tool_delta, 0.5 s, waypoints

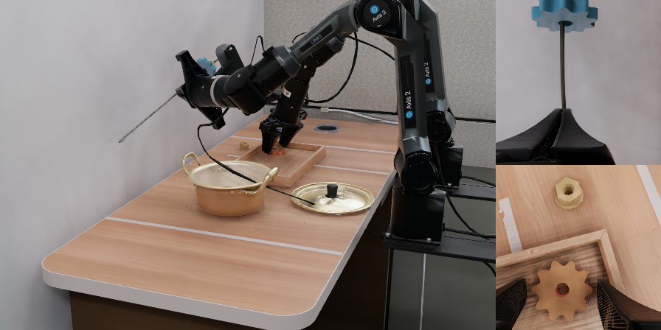R 64 454 1541, -29 93 25, 64 0 77, 64. L -129 267 1292, -57 15 80, 42 90 13, 3. Camera 484, 0 31 95, 100 0 0

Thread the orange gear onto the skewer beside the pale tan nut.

R497500507500500500501 L500500500500500500497
